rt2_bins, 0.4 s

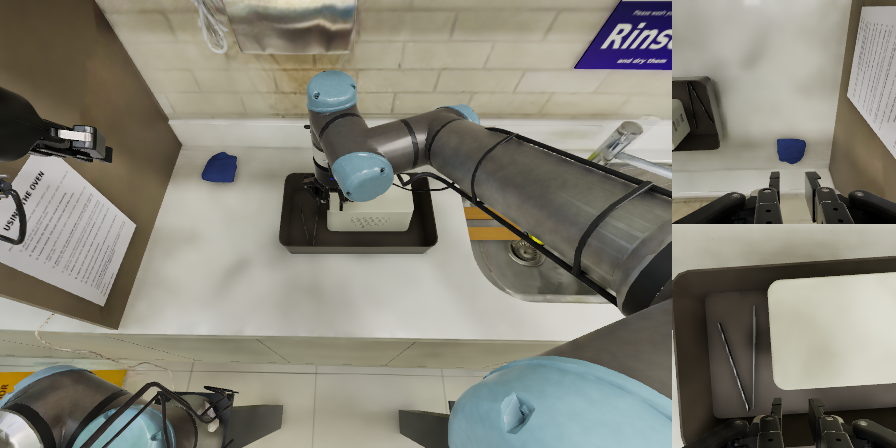R 471 22 311, 0 0 -100, -5 -100 0, 26. L 373 358 589, 47 -1 -88, 1 100 0, 24. Camera 77 -1 932, 48 3 -88, 3 -100 -1

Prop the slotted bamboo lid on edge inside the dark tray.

0 125 38 151 128 127 62 180 128 128 128 128 128 128 184
